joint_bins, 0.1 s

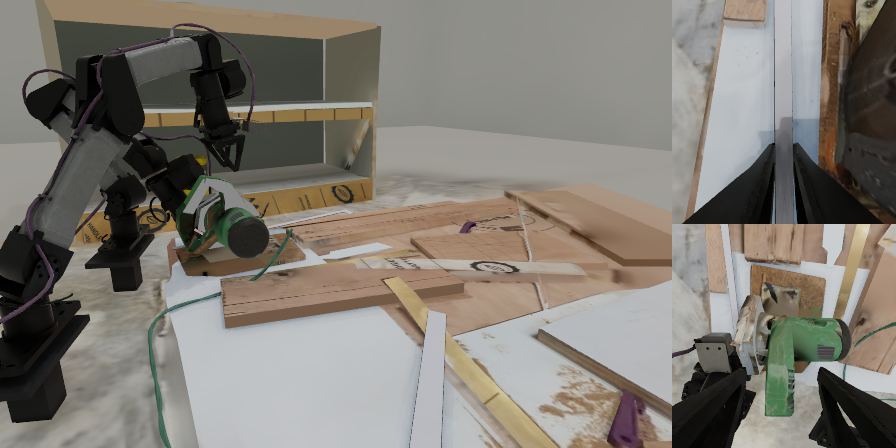R joints 55 129 144 -94 7 31, 277 128 225, 20 8 -98, 40 -92 0, 64. L joints -16 54 12 -22 -20 -35, 195 232 19, 48 21 -85, 39 -92 0, 15. Camera 371 -874 381, 14 95 -29, 99 -15 0

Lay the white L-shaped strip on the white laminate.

128 128 128 128 128 128 179 128 128 128 128 128 128 34
